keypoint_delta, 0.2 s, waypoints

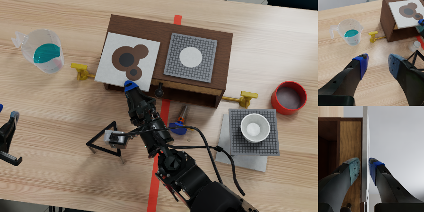R -67 763 299, -47 1 88, 0 -100 1, 12. L -272 648 204, 35 51 79, 91 0 -41, 27. Camera 899, 0 95 31, 100 0 0

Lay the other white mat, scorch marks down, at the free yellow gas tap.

R501500501503488501503512501 L500500500505500498496500502
